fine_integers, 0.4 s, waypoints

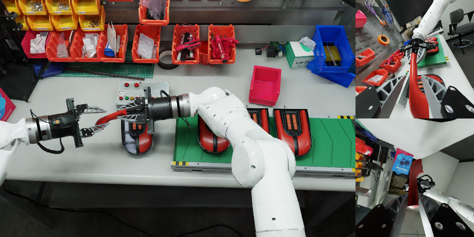R 532 180 205, -7 100 -4, -95 -8 -31, 18. L 528 233 187, 35 -89 -29, -86 -19 -48, 33. Camera -9 -12 965, 56 2 -83, -2 -100 -4
53234,17977,20507,-14137,9533,10092,1807,52790,23310,18680,14757,-16995,15745,3298

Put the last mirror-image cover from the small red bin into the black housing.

53234,17977,20506,-14123,9532,10097,396,53210,21958,18136,14751,-17046,15660,3248
